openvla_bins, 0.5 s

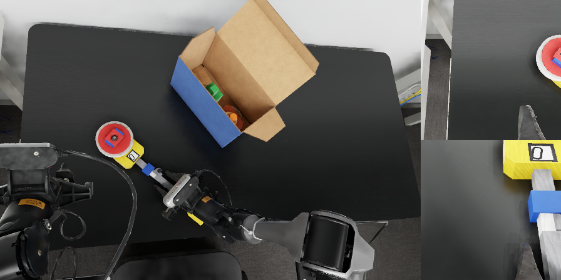R -123 111 825, -78 -37 50, 58 -73 37, 40. L -271 54 534, -24 -35 91, 97 0 26, 35. Camera 850, 25 -24 -94

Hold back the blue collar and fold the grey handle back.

126 116 83 99 122 115 68 139 120 153 118 141 96 109
